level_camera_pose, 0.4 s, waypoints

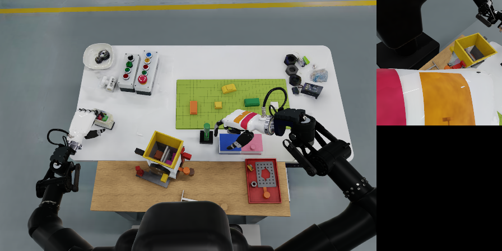R 93 880 340, -64 58 -51, -67 -8 74, 48, tips -72 105 182, -80 179 201, -69 120 145, -87 120 134, -108 124 127. L -367 1118 514, 62 72 30, -5 -34 94, 47, tips -1 134 173, 3 203 183, 17 144 132, 32 153 122, 53 161 116. Camera 1207, -1 91 41, 100 2 0
R523720335436558449433492574048t500500500i500500500m500500500r500500500l500500500 L408779378562572530495466594047t500500500i500500500m500500500r500500500l500500500

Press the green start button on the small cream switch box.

R526720335435558451435492576054t500501500 L408779378562572530495466594050
